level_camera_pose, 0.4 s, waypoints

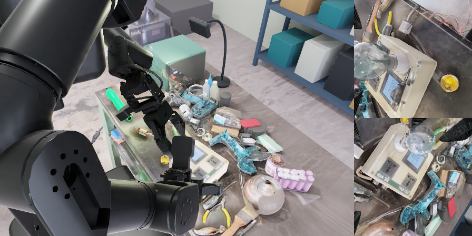R 66 686 463, 29 72 63, 96 -17 -24, 95. L 22 680 586, 53 81 -24, 31 8 95, 83. Camera 824, 0 68 73, 100 -1 0
R517671366529572563596483476095 L505670397553581476531508595083

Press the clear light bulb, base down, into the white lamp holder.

L499659399553582476531508595084
